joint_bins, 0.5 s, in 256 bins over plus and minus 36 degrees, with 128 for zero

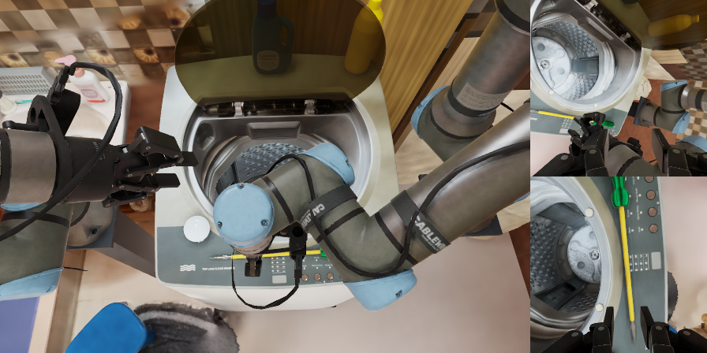R joints 30 -99 -113 -61 85 -146, -108 31 100, 9 -4 -100, -99 6 -9, 32. L joints -179 -43 -132 -53 105 -108, -55 130 362, 30 -64 -71, 30 -64 71, 48. Camera -274 5 824, 40 1 -92, -3 -100 -2

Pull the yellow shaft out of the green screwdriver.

131 125 130 127 127 123 94 128 128 128 128 128 128 140
